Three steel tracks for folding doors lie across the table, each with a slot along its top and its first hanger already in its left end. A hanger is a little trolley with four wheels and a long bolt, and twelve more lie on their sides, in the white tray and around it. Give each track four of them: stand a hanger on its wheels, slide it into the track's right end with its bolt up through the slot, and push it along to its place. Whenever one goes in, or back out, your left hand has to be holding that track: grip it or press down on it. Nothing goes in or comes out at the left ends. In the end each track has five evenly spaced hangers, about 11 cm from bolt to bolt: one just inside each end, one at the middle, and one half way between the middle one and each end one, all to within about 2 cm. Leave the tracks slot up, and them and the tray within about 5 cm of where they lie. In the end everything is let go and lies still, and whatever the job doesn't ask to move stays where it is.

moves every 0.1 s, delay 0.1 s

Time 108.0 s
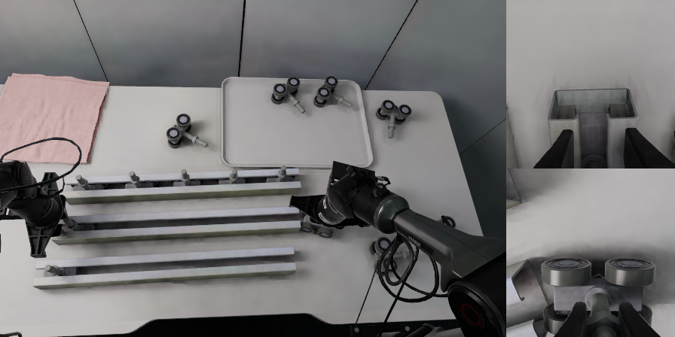C564 R554695313504599511597499476018 L416700307500600498492502600030

R494498501501492499500 L501511496
R494498502501483499500 L501511496
R493498503501480499500 L501511496
R493498503501480499500 L501511496
R492498502500484499500 L501511496
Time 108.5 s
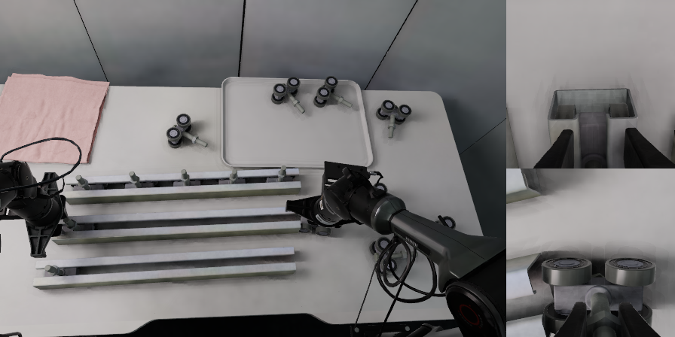C564 R552695314502599513600498494018 L416700307500600498492502600030

R490498502500487499500 L501511496
R491498501500491499500 L501511496
R490498501500493500500 L501511496
R489498501500494500500 L501511496
R488498502500494500500 L501511496
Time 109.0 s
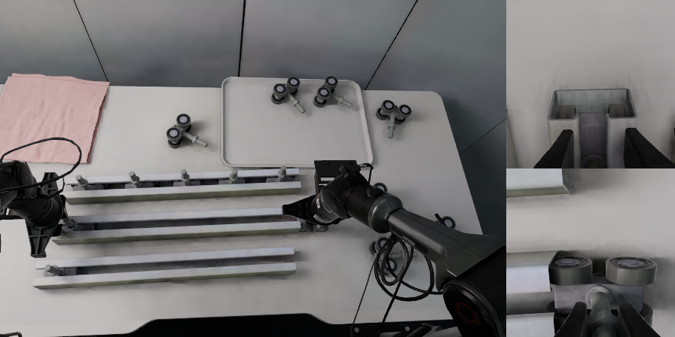C564 R550695315501599514600498506018 L416700307500600498492502600030

R490498501500495500500 L501511496
R490499501499496500500 L501511496
R489499502499497500500 L501511496
R489499502500497499500 L501511496
R488499501 L501511496
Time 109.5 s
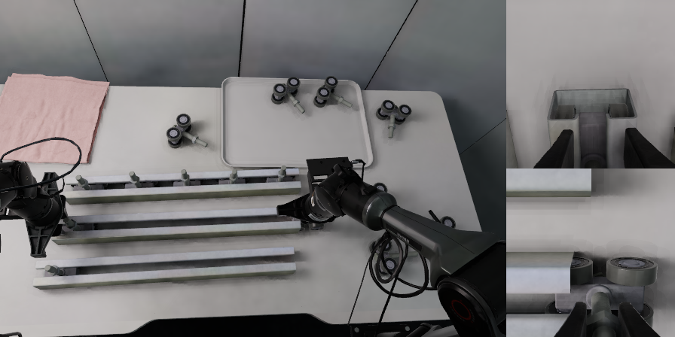C564 R546695315501599513599498511018 L416700307500600498492502600030

R488499501 L501511496
R490499501 L501511496
R500500500 L501511496
R500500500 L501511496
L501511496
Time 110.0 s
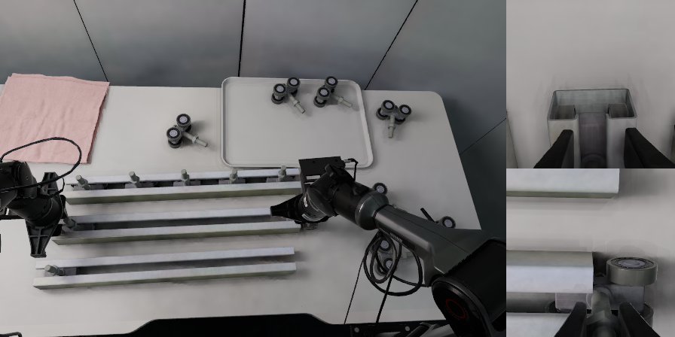C564 R544695315500599513599498512018 L416700307500600498492502600030

L501511496
R502499500 L501511496
R504499500 L501511496
R505498500 L501511496
R507497499 L501511496
R504498499 L501511496
R499498499 L501511496
R497497499 L501511496
R495497499 L501511496
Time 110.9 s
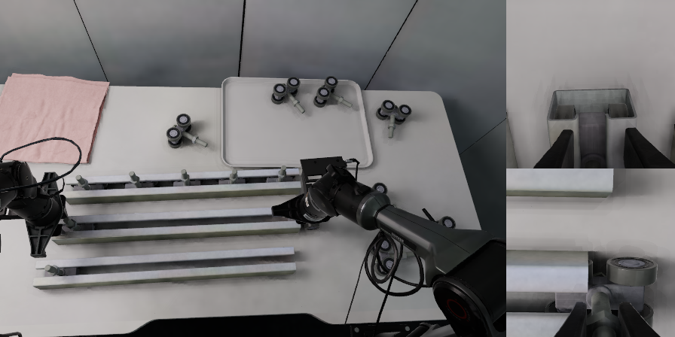C564 R545695315501599513599498512018 L416700307500600498492501600030

R493498499 L501511496
R493498500 L501511496
R492498500 L501511496
R492497500 L501511496
R491498500 L501511496
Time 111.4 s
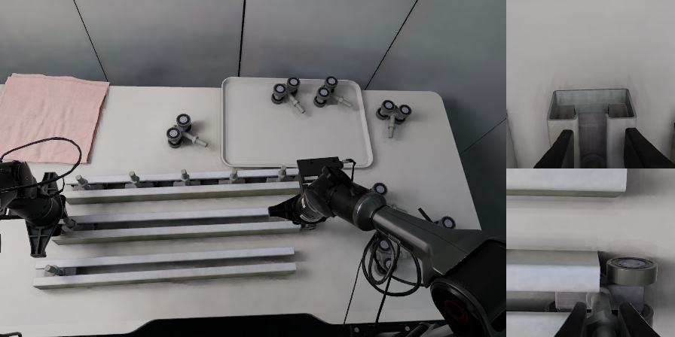C564 R542695315500599514599498513018 L416700307500600499492501600030

R490498500 L501511496
R492498500 L501511496
R492498500 L501511496
R492498500 L501511496
R493498500 L501511496
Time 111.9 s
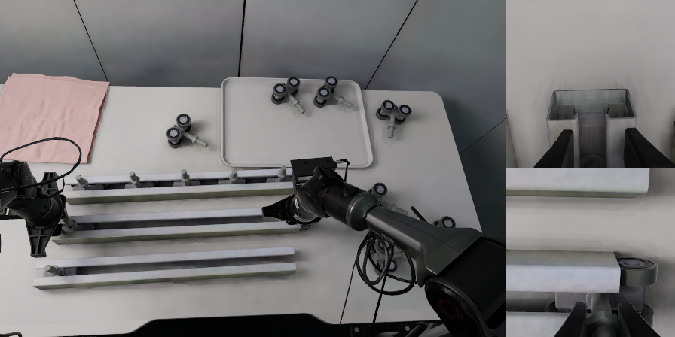C564 R539695315501599514599498513018 L416700307500600499492501600030

R492498500 L501511496
R491498500 L501511496
R493498500 L501511495
R496498500 L501511495
R498498500 L501511495
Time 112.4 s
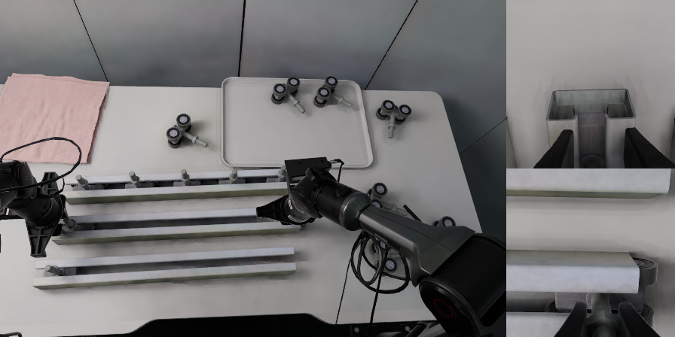C564 R537695314501599514599498513018 L416700307500600499492501600030

R499498500 L501511495
R499498500 L501511495
R499498500 L501511495
R499498501 L501511496
R499498501 L501511495
L501511495
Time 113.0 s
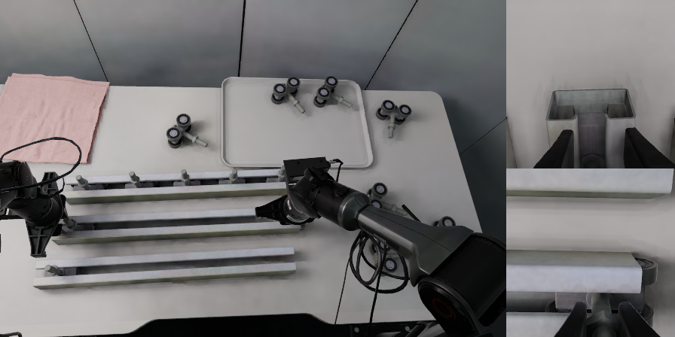C564 R536695315501599514599497513018 L416700307500600499492501600030

L501511495
L501511495
R494499501501500501514 L501511495
R488498500 L501511495
R476499499503498501496 L501511495
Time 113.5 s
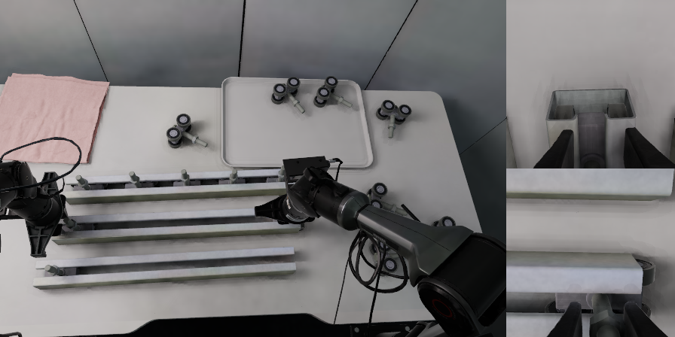C564 R535693315500599515599498513031 L416700307500600499492501600030

R468502496503497501491 L501511495
R461504495504497501500 L501511495
R459505495504497501500 L501511495
R458506494504497500500 L501511495
R457507495504497500500 L501511495
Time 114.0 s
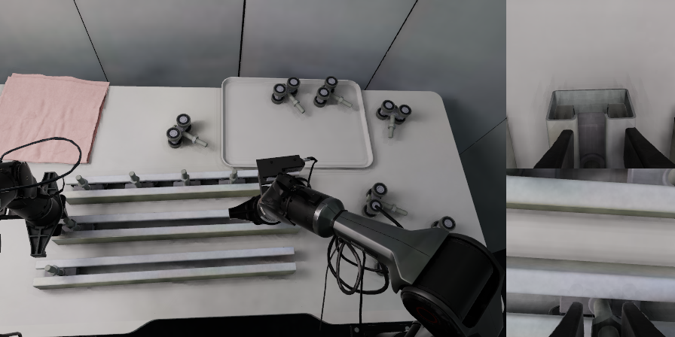C564 R519692315498597523598498518022 L416700307499600499492501600030

R458507494504497500500 L501511495
R459507494504497500500 L501511495
R460507494503498500500 L501511495
R460507494503498500500 L501511495
R460507494503497500500 L501511495
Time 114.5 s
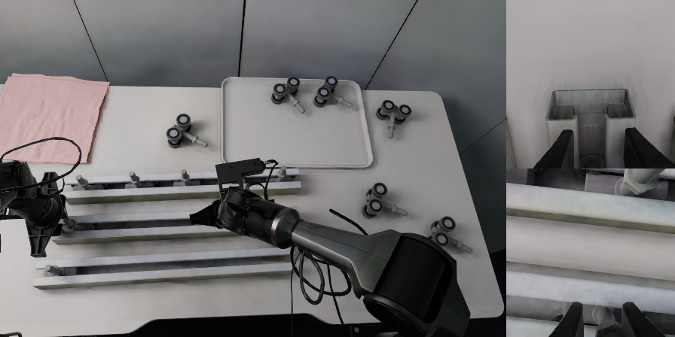C564 R500692314494595531598499522022 L416700307499600499492501600030

R460507494504497500500 L501511495
R460506494504497500500 L501511495
R460507494504497500500 L501511495
R460507495504497500500 L501511495
R460507495504496500500 L501511495
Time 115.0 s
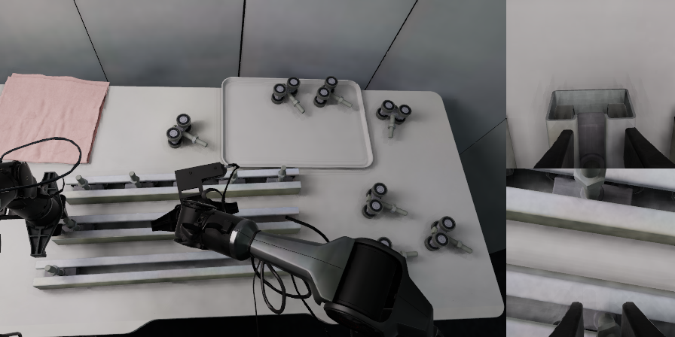C564 R481691313490592538596500527022 L416700307499600499492501600030

R460507495504496500500 L501511495
R460507495504496499500 L501511495
R461507495504497499500 L501511495
R461507494504497500500 L501511495
R465508494504497500500 L501511495
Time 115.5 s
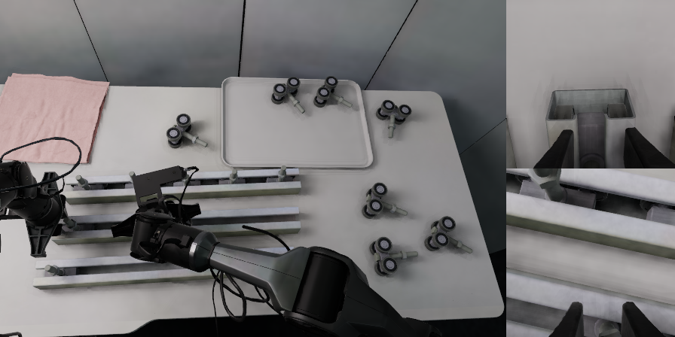C564 R463691312486589544595500531022 L416700307499600499492501600030

R469508495503497499500 L501511495
R475508495502497499500 L501511495
R480508496502498498500 L501511495
R485509496501497498500 L501511495
R489509496501497498500 L501511495
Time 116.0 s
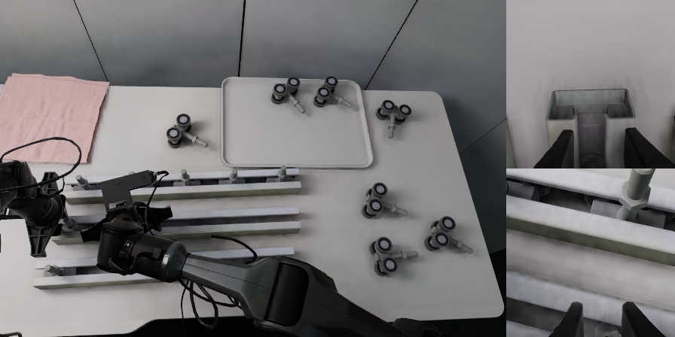C564 R451691311483586548594500533022 L416700307499600499492501600030

R493507496501497498500 L501511495
R495506496 L501511495
R498495493500498499500 L501511495
R501485490501498500500 L501511495
R505474491501498501508 L501511495
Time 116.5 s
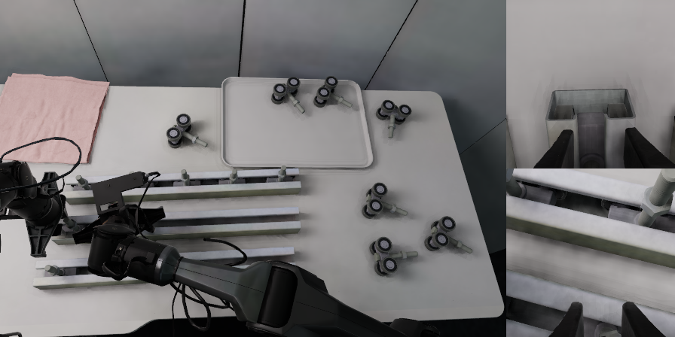C564 R449690310482585549594500534022 L416700307499600499492501600030

R508465494501498502508 L501511495
R516472509501497501500 L501511495
R524483522501496499500 L501511495
R530494532501495498500 L501511495
R532498536501495498500 L501511495
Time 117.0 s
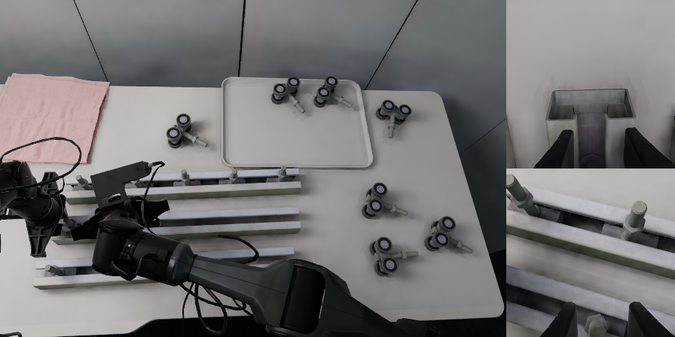C564 R454677313477583550592502538029 L416700307499600499492501600030

R534499533501495499500 L501511495
R534498529501495500500 L501511495
R535498526501495500500 L501511495
R536499524501495500500 L501511495
R538500522501495501500 L501511495
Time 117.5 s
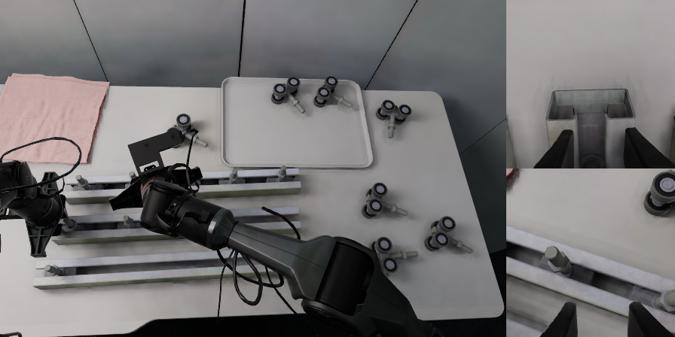C564 R468674326475582551590501543029 L416700307499600499492501600030

R540500520501495501500 L501511495
R541501517501495501500 L501511495
R542501514502495501500 L501511495
R542503512501496501500 L501511495
R543504511501496501500 L501511495
